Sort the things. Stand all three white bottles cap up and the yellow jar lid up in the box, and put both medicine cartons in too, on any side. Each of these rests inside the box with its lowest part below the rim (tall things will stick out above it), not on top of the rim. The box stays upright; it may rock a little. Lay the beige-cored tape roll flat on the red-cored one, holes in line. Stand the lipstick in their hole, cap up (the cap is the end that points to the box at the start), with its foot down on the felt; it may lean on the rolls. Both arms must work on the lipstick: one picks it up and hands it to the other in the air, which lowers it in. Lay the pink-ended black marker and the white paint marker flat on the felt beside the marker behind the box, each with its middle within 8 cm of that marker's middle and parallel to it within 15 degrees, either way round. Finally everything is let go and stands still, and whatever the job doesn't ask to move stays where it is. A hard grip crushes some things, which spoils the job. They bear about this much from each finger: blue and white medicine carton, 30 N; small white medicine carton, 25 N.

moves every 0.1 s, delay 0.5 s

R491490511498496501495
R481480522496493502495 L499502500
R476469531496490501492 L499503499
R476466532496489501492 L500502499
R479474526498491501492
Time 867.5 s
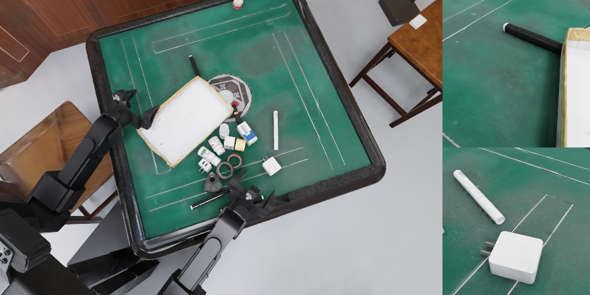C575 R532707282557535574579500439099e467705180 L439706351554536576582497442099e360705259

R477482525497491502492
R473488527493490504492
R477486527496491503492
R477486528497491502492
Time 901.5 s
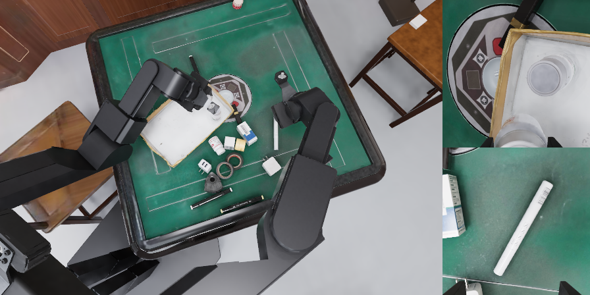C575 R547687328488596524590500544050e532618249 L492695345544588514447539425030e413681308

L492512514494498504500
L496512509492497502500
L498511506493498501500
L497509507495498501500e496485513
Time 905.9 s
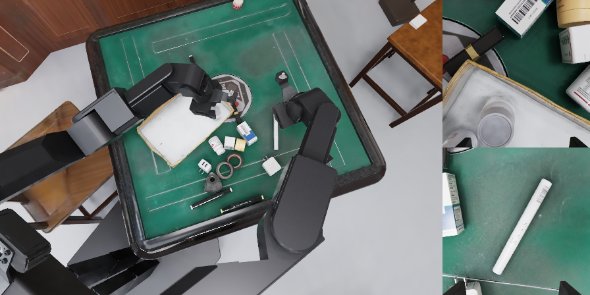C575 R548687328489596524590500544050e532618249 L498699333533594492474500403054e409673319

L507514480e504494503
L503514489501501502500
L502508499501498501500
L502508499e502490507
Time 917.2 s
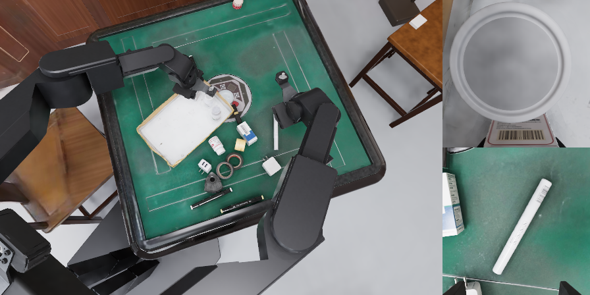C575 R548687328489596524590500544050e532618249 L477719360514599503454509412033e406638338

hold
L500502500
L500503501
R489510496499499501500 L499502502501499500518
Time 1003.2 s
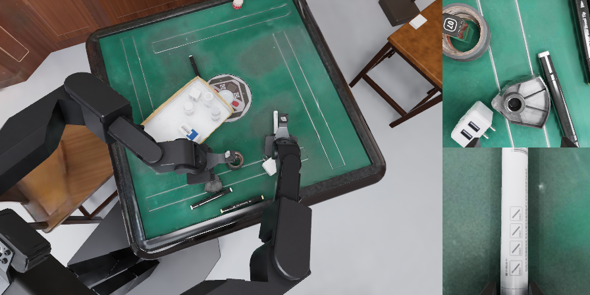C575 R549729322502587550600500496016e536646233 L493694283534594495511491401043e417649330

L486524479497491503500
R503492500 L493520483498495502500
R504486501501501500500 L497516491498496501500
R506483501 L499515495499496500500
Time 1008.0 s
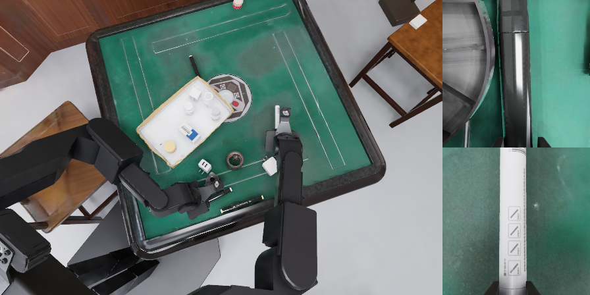C575 R549719323503586551600500494014e539643229 L487728265530595498540485410018e418675311

L501495502
L503489503501500499500
L506486501
L506486497
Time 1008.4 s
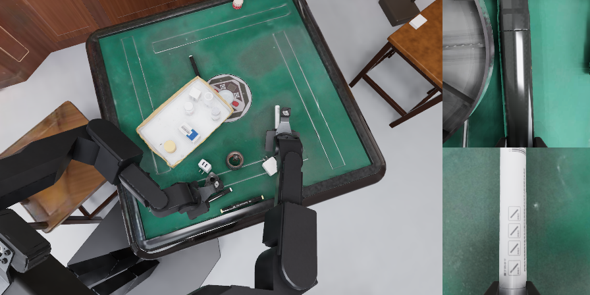C575 R549719323503586551600500494014e539643229 L487728265530596498540485410015e417676310

L510479495501502498500
L512474494501503498500
L511479494501503497500
L507487497501502498500
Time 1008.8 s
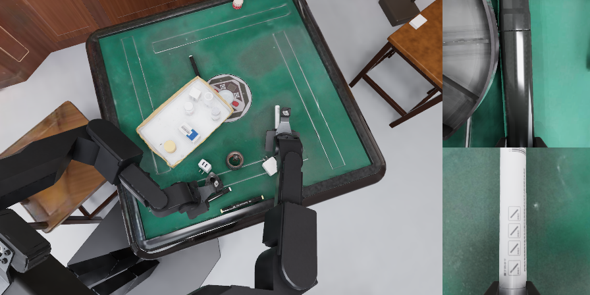C575 R549719323503586551600500494014e539643229 L486728265528596498542485410015e418676310

L502494498
L503494498
L504494499
L504494499
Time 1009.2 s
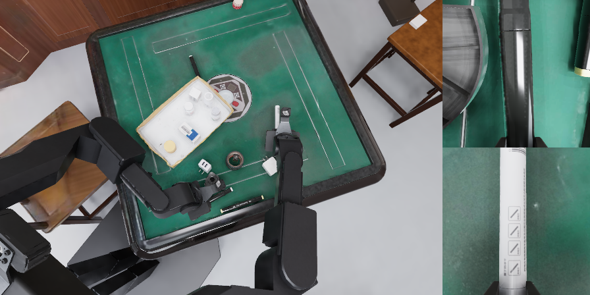C575 R549719323503586551600500494014e539643229 L488723265528596498542486410015e421673311

L503494499
L501497498
L500499498
hold
hold
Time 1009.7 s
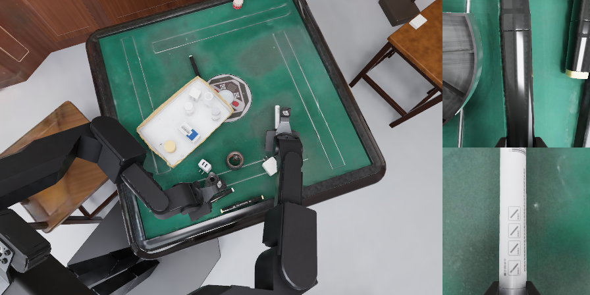C575 R549719323503586551600500494014e539643229 L489721264528596498541486410015e422672311

hold
L498493513500497499500
L496486526500493499500
L495484533500491499500
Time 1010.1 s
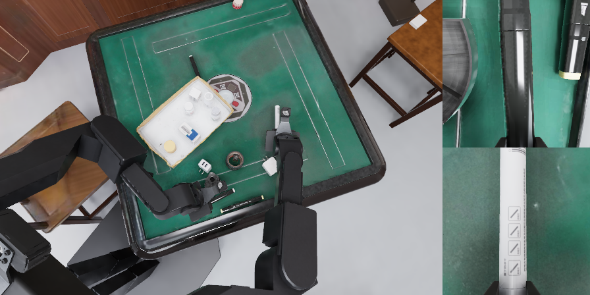C575 R549719323503586551600500494014e539643229 L489720264528596498540486410015e422671311

L492481547501486499500
L489477553500483499500
L491476551500485498500
L492481546500487499500
L492490533500491500500
L491492534500490500500
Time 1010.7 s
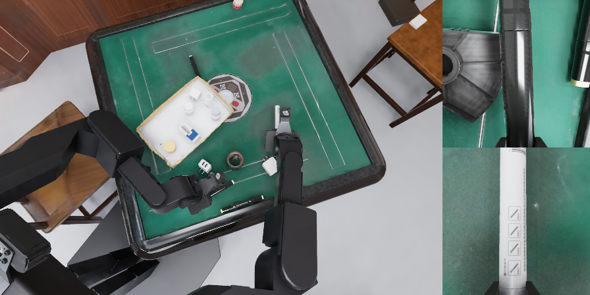C575 R549719323503586551600500494014e539643229 L489715271530595500548485414015e421669315

L490493539499488500500
L490491545500487500500
L491494536500490500500
L492495535500490500500
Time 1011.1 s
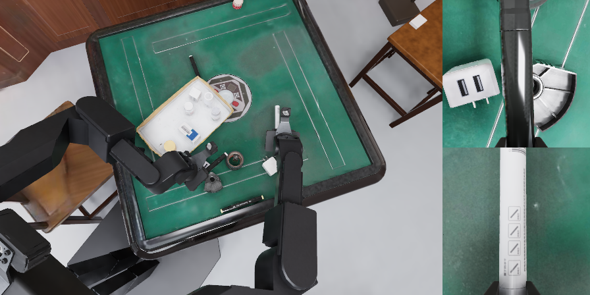C575 R549719323503586551600500494014e539643229 L486706287531595505562484424015e415664323

L490497539499488501500
L488496548500486501500
L489498539501489501500
L490499537501489500500
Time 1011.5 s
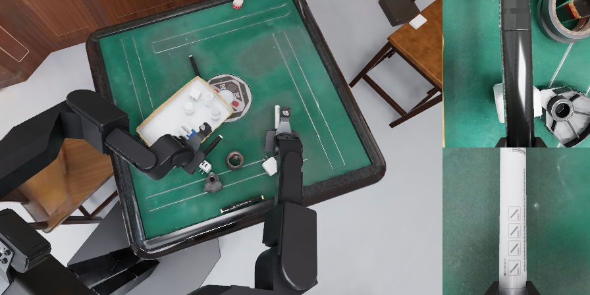C575 R549719323503586551600500494014e539643229 L484702298532594509571482432015e410662327

L490499539500489500500
L487500548500486500500
L487503539500489501500
L488504536499489501500
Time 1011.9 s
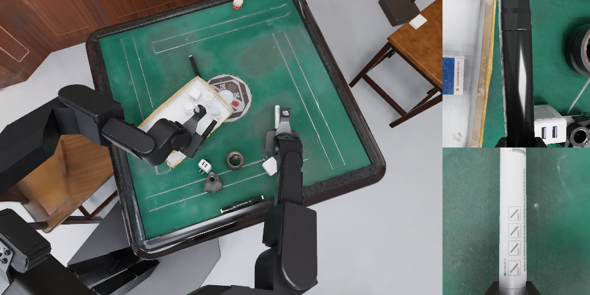C575 R549719323503586551600500494014e539643229 L483700310532594512579481442015e405660329

L487506539498488501500
L483507547499485501500
L483508536499488502500
L486509533499489502500
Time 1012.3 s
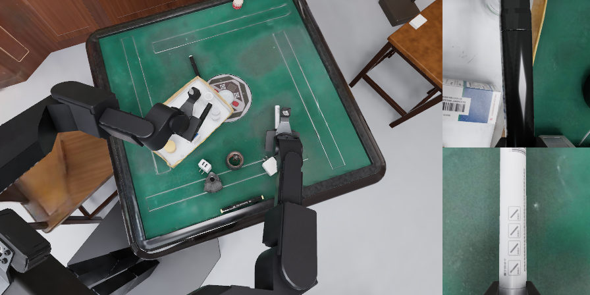C575 R549719323503586551600500494014e539643229 L481698323532593517586479453016e400659332

L487510537498488501500
L486511543498486500500
L485513543498486501500
L485514542497486501500
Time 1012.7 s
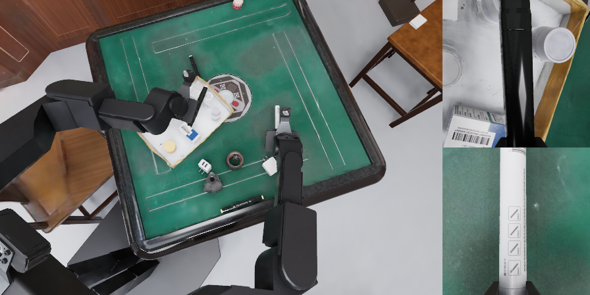C575 R549719323503586551600500494014e539643229 L480696334531593520590478463016e398659332

L487512544498485500500
L486514542497486500500
L488518536496487501500
L489519535497487501500e506511492
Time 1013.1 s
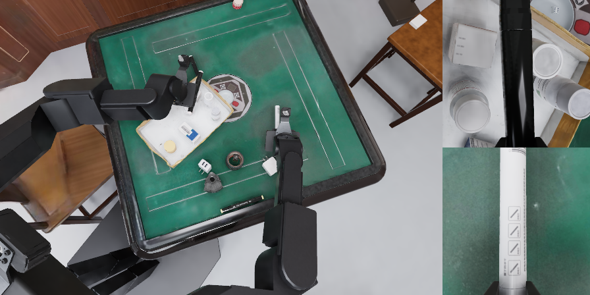C575 R549719323503586551600500494014e539643229 L478696346531592523594475474016e396659333

L491516523497491500500e505511493
L490521520495490500500
L488525527497489501500
L487525533496486500500
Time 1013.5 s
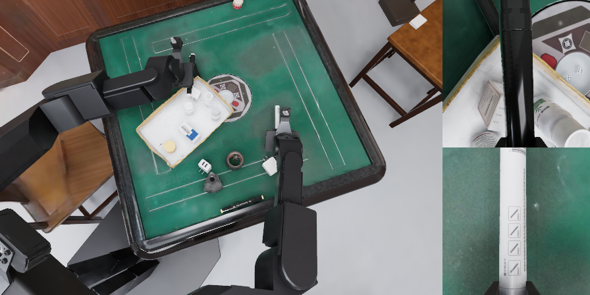C575 R549719323503586551600500494014e539643229 L475698363528592528596474491016e395660332

L488519521496490501500
L489520518496491501500
L493517522498492500500
L494514516497492500500
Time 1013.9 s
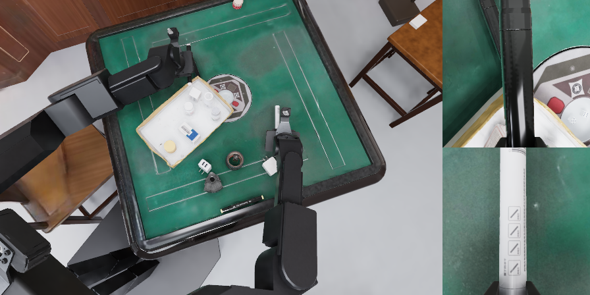C575 R549719323503586551600500494014e539643229 L474703376525592531596472504016e398662330

L492513513497493500500
L493513513498494499500
L494514512498495500500
L495513508497496500500
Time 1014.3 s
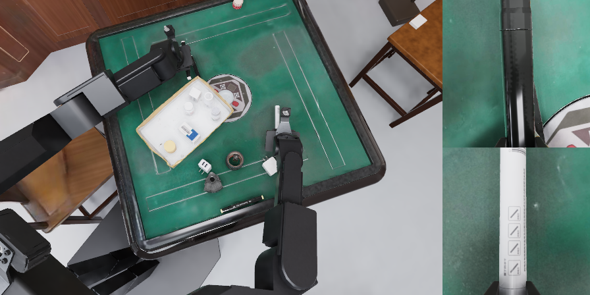C575 R549719323503586551600500494014e539643229 L471709383522592532595472515016e401663329

L495512505497496500500
L495511505498497500500
L496508503
L496508501
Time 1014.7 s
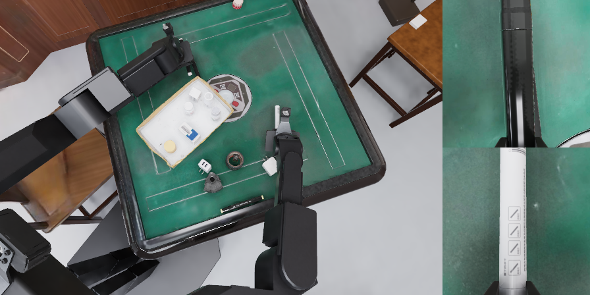C575 R549719323503586551600500494014e539643229 L470713389520592533593472522016e405662328

L498508500
L499510499
L498510498
L497507498
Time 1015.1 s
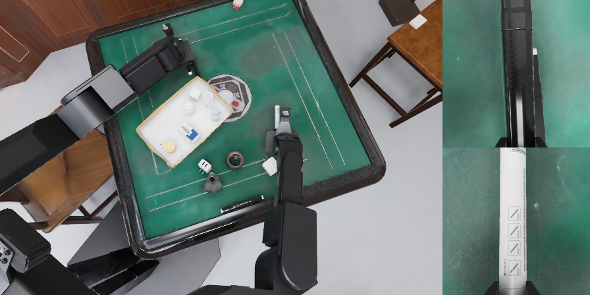C575 R549719323503586551600500494014e539643229 L469717391519593532593472525016e407661328

L497505499
L497505499
L497505499
L496505500
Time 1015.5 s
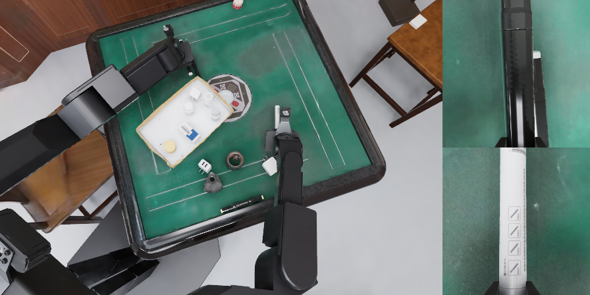C575 R549719323503586551600500494014e539643229 L469718392519593533593472525016e407661328

L497505499
L497504500
L498503500
L498502500
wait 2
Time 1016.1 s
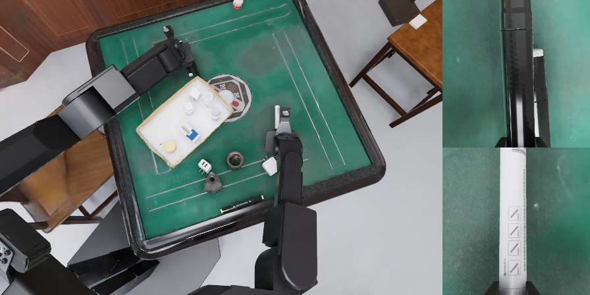C575 R549719323503586551600500494014e539643229 L469719391519593532593472525016e407661328

L501507500
L503513500
L502513498
L502509498
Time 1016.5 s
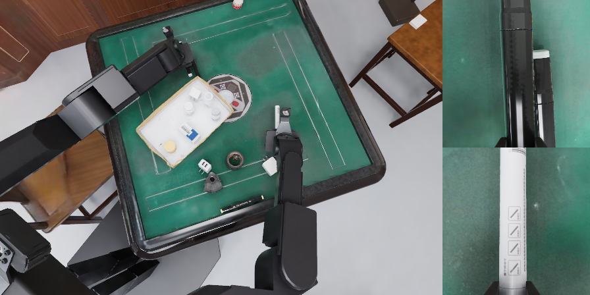C575 R549719323503586551600500494014e539643229 L469720391519593532592472526016e408661328

L502503501
L502503501
L502502500
L502502499
L502503500
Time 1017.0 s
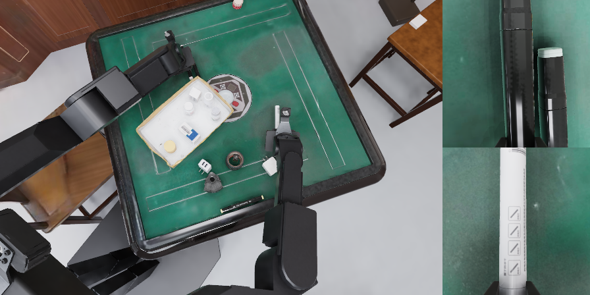C575 R549719323503586551600500494014e539643229 L469725391519593531593473526016e409662327

L502505498
L501505497
L500504497
L500503497
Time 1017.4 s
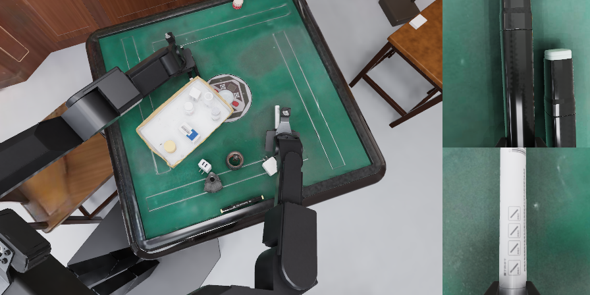C575 R549719323503586551600500494014e539643229 L469727391519593532593473526016e410662327

L501502498500500500514
L501501498500500500512
L502501498500500500507
L502500499
